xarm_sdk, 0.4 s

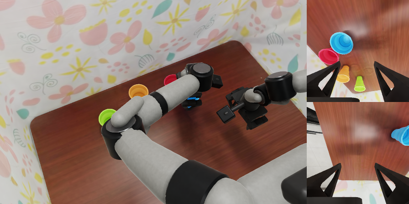R 251 -189 169, 0 0 -100, 100 0 0, 89. L 409 -73 147, 0 1 -100, -93 36 0, 89. Camera 24 261 969, 45 -23 -87, -46 -89 0
right.set_servo_cartesian([251.1, -188.8, 168.6, -179.9, -0.2, 89.9])
right.set_gripper_position(844)
left.set_servo_cartesian([409.2, -73.0, 146.7, 179.7, 0.4, -110.9])
left.set_gripper_position(844)

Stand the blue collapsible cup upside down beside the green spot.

right.set_servo_cartesian([250.1, -189.1, 169.3, -180.3, -0.1, 90.4])
left.set_servo_cartesian([420.1, -125.5, 136.5, 179.9, 0.1, -115.1])
